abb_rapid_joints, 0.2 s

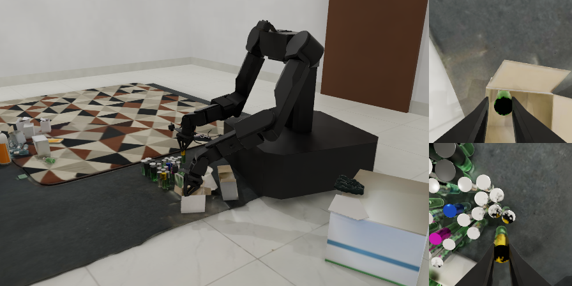R joints -20 8 31 -73 -28 -71 64, 428 -206 134, 18 -16 -97, -71 -70 -1, 17. L joints 38 -20 -68 50 60 19 -35, 529 186 85, 42 -6 -91, -17 -99 -2, 28. Camera 954 1681 879, -33 -88 -34, -94 35 0
T_ROB_R: MoveAbsJ [-20.5,8.1,30.5,-72.5,-28.4,-70.9,64.4], vmax, fine, tool0;
T_ROB_R: g_MoveTo 16.9;
T_ROB_L: MoveAbsJ [38.4,-19.8,-67.7,49.8,60.4,19.1,-34.9], vmax, fine, tool0;
T_ROB_L: g_MoveTo 27.8;

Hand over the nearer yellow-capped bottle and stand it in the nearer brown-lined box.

T_ROB_R: MoveAbsJ [-22.0,11.1,34.1,-77.0,-25.3,-74.3,70.2], vmax, fine, tool0;
T_ROB_R: g_MoveTo 11.0;
T_ROB_L: MoveAbsJ [39.1,-22.2,-67.7,56.8,60.0,21.9,-37.0], vmax, fine, tool0;
